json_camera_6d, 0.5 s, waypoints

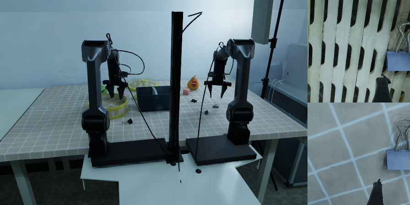R 352 -41 1288, 1 92 39, 98 7 -18, 51. L -198 -34 1221, 3 91 42, 91 15 -39, 47. Camera 565, 0 -91 -41
{"right": {"position": [0.352, -0.041, 1.288], "rotation": [0.190, -0.384, 0.904, 0.982, 0.069, -0.178], "gripper": 0.051}, "left": {"position": [-0.198, -0.034, 1.221], "rotation": [0.420, -0.392, 0.818, 0.907, 0.148, -0.395], "gripper": 0.047}}

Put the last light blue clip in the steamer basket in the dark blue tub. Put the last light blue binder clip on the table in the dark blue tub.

{"right": {"position": [0.353, 0.015, 1.312], "rotation": [0.182, -0.382, 0.906, 0.983, 0.061, -0.172], "gripper": 0.052}, "left": {"position": [-0.198, 0.022, 1.241], "rotation": [0.428, -0.353, 0.832, 0.903, 0.139, -0.406], "gripper": 0.048}}
